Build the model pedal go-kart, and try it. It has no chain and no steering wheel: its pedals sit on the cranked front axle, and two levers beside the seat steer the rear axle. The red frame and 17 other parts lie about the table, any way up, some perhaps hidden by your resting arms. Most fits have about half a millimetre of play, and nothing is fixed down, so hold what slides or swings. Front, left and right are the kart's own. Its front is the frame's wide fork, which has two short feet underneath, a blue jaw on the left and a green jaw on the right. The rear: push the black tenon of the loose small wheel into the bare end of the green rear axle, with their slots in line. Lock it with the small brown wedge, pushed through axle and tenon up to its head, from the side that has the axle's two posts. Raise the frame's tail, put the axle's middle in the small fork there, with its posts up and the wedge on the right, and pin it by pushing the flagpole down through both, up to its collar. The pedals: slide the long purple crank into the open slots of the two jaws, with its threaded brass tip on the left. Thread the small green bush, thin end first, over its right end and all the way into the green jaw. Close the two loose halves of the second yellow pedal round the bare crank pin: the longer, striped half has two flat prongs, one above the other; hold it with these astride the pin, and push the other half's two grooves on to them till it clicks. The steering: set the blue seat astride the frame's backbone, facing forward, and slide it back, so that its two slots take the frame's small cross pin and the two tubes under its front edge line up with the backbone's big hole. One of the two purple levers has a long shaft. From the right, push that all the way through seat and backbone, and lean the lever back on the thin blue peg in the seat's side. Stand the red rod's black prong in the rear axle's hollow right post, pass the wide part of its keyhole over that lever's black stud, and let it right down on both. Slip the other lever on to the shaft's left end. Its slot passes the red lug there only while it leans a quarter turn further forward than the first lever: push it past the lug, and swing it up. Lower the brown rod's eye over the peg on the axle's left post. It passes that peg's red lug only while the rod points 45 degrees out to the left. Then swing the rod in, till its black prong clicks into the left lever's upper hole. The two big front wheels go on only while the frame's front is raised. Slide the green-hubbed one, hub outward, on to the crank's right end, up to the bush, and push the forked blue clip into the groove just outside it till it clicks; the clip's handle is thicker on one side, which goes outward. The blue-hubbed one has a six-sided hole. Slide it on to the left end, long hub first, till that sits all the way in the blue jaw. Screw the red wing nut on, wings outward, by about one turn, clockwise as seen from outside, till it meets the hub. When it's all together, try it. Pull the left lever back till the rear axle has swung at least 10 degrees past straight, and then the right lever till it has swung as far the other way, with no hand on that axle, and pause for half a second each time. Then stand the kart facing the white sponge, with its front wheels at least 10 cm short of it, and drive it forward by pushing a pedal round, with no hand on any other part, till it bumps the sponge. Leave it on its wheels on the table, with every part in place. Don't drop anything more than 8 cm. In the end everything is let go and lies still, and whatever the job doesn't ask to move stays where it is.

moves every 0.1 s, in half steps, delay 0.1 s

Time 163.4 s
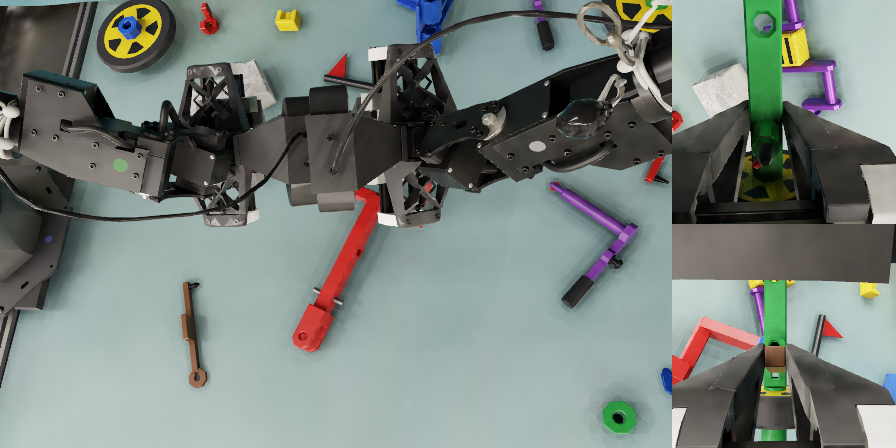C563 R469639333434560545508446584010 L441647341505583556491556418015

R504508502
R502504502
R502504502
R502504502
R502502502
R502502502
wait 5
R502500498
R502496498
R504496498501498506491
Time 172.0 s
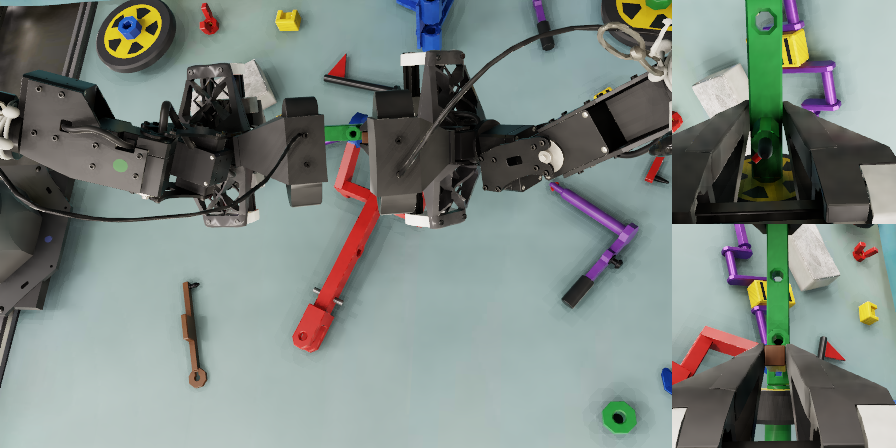C563 R471642333421546540510445583010 L441647341505583556491556418015

R498500504
R498502504
hold
hold
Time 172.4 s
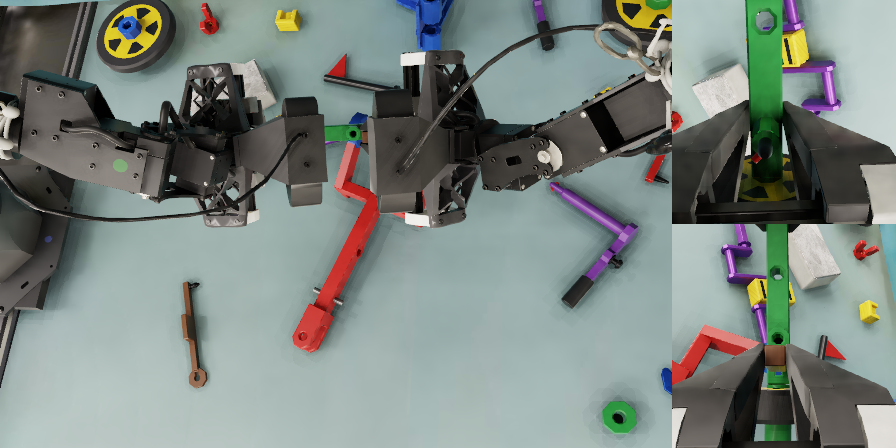C563 R471643333421547540510445583010 L441647341505583556491556418015

hold
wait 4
R500500502
R500502504500498502491
R500506504
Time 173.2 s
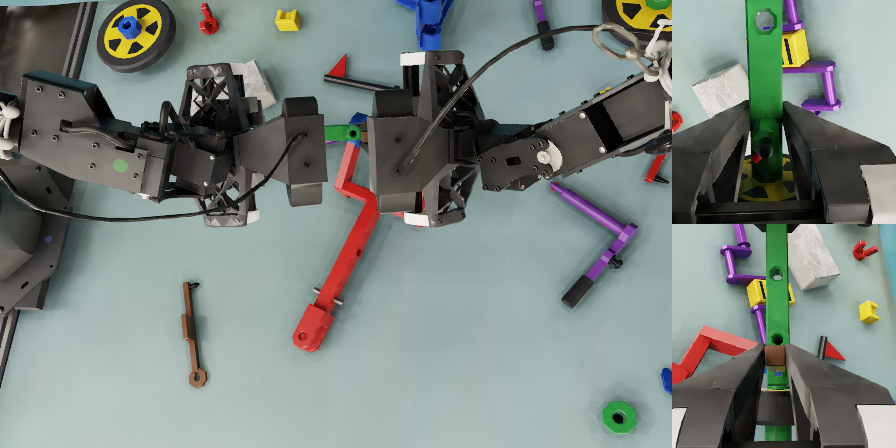C563 R471643334421546540511446583010 L440647341504583556491556418015

R504508506500496502491
R504510502 L504500498
R506510501502494500491 L504498498
R506514499502494500491 L504500496
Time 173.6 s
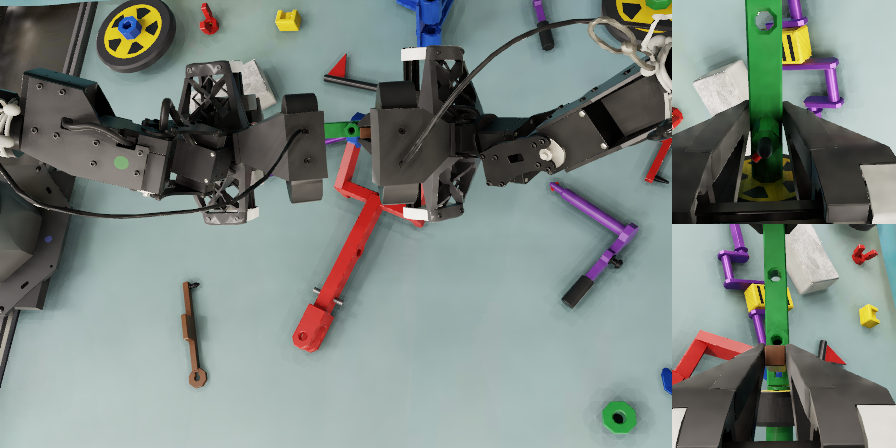C563 R470643335419545539511447584010 L440647342504583556492556418015

R506512499502494500491 L504500496
R506512499502494498491 L504500496
R506514501 L506500496
R504514502 L506498496
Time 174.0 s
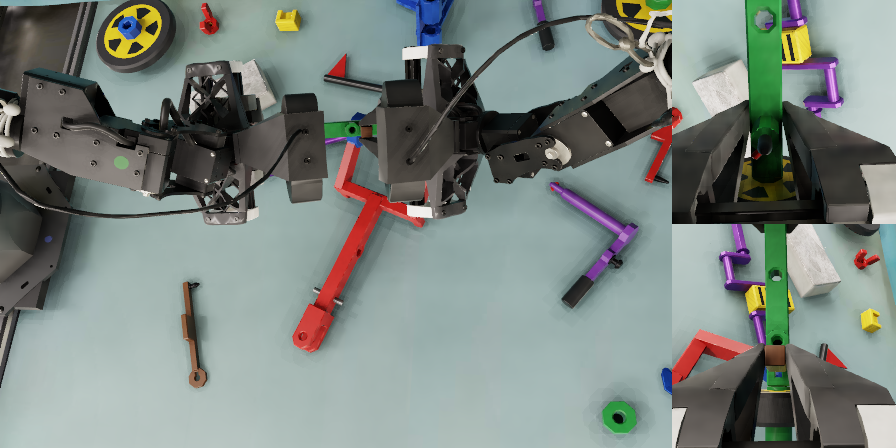C563 R471644335418544537509446584010 L440647342504583556492556417015

R504514502 L506498496
R504514502 L506498496
R504514502 L504500496
R504514502 L504500496
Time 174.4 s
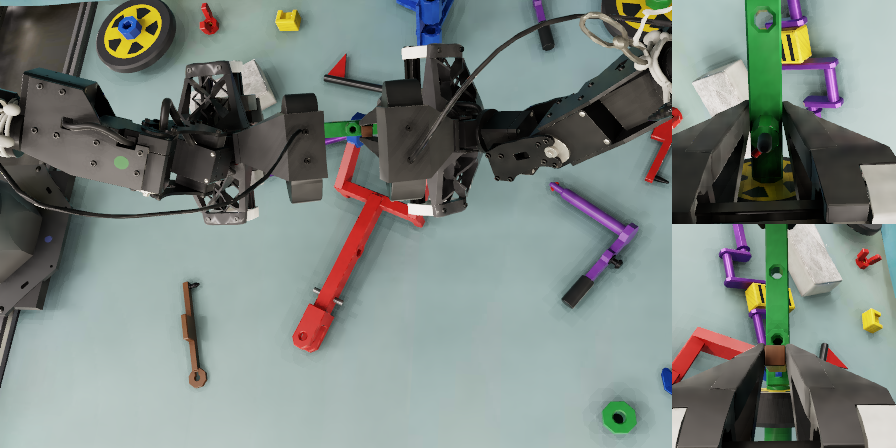C563 R470645336418544537509446584010 L440647342504583556492556417015

R504514502 L506498496
R504510500 L504500496
R504508498 L504500496
R504508498 L504498498
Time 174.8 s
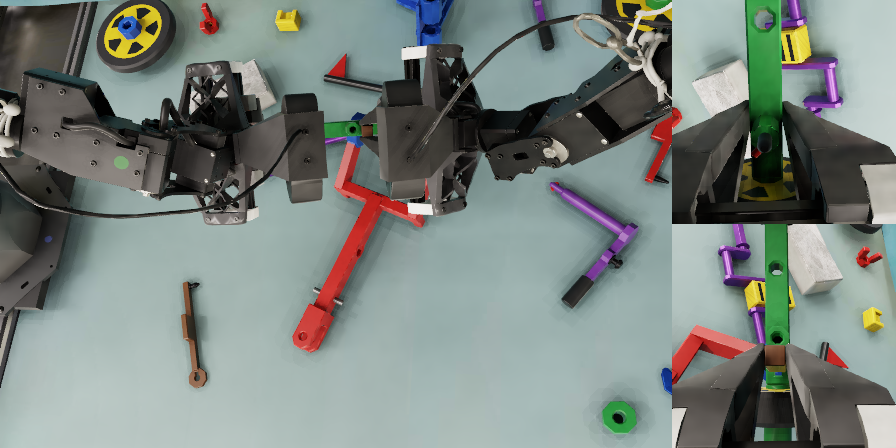C563 R470646337418544537509446584010 L440648342504583556492556417015

R504508498 L504498498
R506506497 L504498498
R506506497 L504498498
R506506497 L506500497
R506506497 L504498498
R506506497 L504498498
R506506497 L506500497
R506506497 L504498498
R504506498 L504498498
R504506498 L504500498
R504506498 L504498498
R504506498 L504498498
R502504498 L504498498
R504504500 L504498498
R502504498 L504498498
R502504498 L504498498
R502504498
R502504498
R504504498500498500491
R504504500500496504491
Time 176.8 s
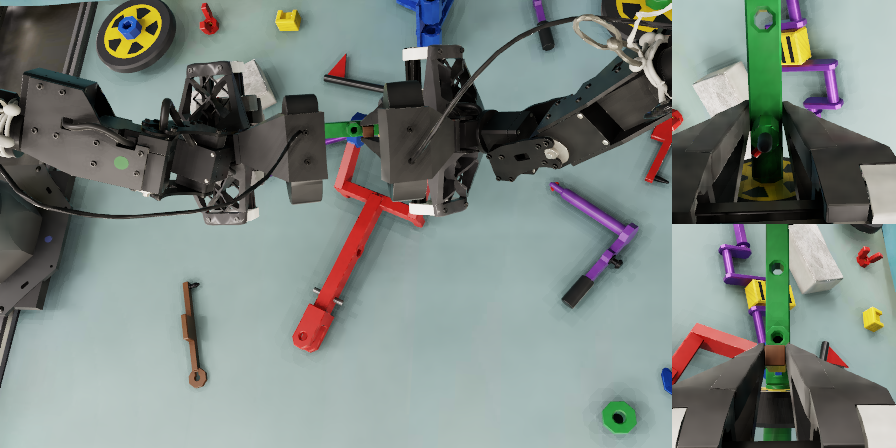C563 R470646337418544537508446584010 L440648341504583556491556418015

R504502502499494506491
R504502504501492506491
R504502504500492504491
R504500504501492506491
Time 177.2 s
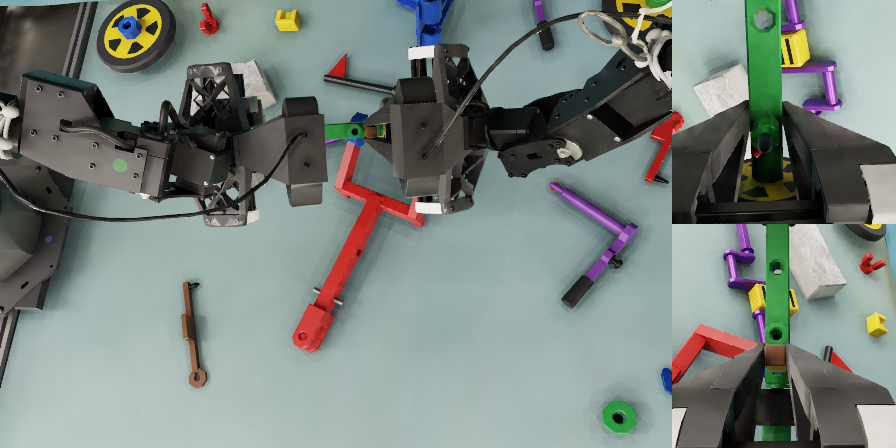C563 R471646337415541533507447584010 L441647341505583556491556418015

R503502506
R503502506
R500502504
R500504502
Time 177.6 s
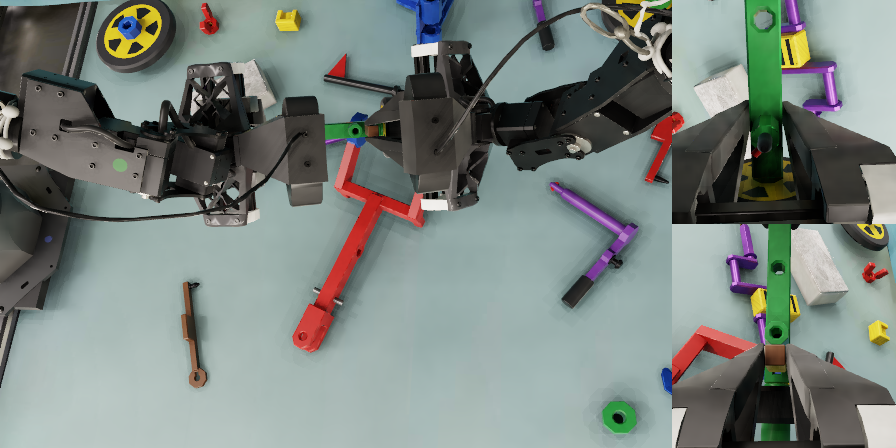C563 R471647337413539531506447585010 L441647341505583556491556418015

R500504504
R499504506
R499504506
R500506502
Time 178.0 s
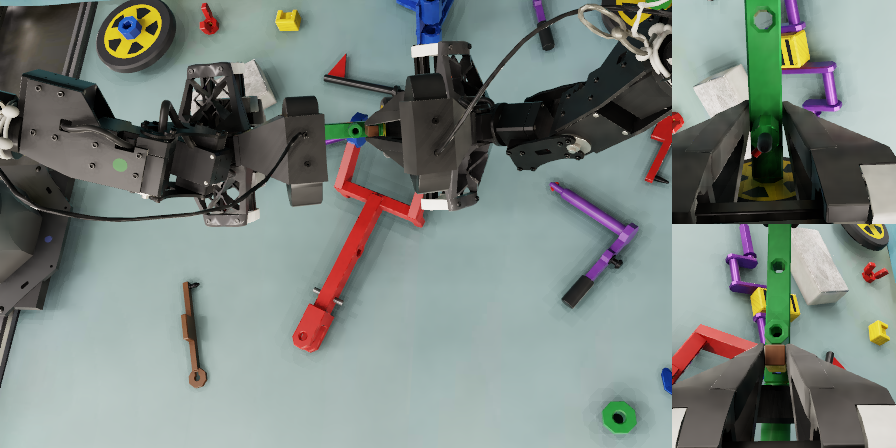C563 R471647337413539531506447584010 L441647341505583556491556418015

R498504504
R499502506
R498502504
R498504504
